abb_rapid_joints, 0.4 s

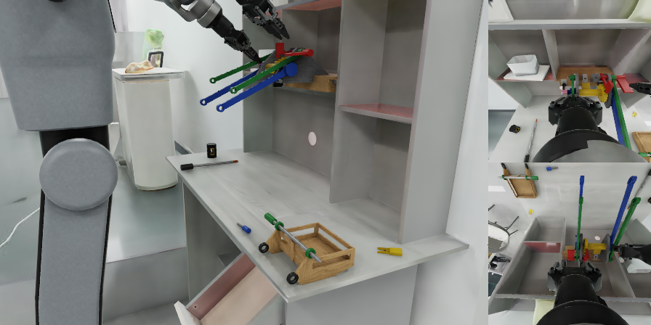R joints 67 71 -83 118 -13 -10 -70, 502 -19 453, 75 -1 -67, 1 100 -1, 37. L joints 129 37 -94 -130 -141 1 -70, 516 146 392, 77 -1 -64, 0 -100 0, 8. Camera 25 -881 410, 38 88 -28, 92 -40 0
T_ROB_R: MoveAbsJ [66.9,70.6,-83.4,118.2,-13.3,-10.3,-70.3], vmax, fine, tool0;
T_ROB_R: g_MoveTo 36.9;
T_ROB_L: MoveAbsJ [128.6,36.6,-94.4,-130.3,-140.7,1.3,-70.2], vmax, fine, tool0;
T_ROB_L: g_MoveTo 7.9;

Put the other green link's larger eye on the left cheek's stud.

T_ROB_R: g_MoveTo 36.5;
T_ROB_L: MoveAbsJ [128.3,37.1,-91.0,-132.2,-135.8,-3.2,-69.9], vmax, fine, tool0;
T_ROB_L: g_MoveTo 22.9;
